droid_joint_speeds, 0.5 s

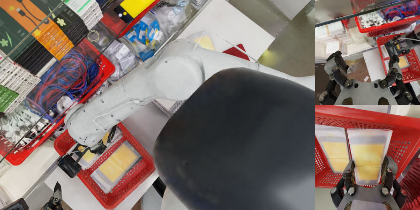R joints 8 -111 -50 -57 16 -18 37, 377 151 54, 0 23 -97, 100 2 1, 80. L joints 109 -79 -121 -134 51 -29 -60, 359 334 224, 79 -25 -56, -29 -96 1, 120. Camera 169 49 1100, 13 -14 -98, -74 -67 0

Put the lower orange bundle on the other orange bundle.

[-0.11, 0.02, 0.06, 0.08, -0.10, 0.00, 0.04, 0.19, 0.00, 0.00, 0.00, 0.00, 0.00, 0.00, 0.00, 0.00]
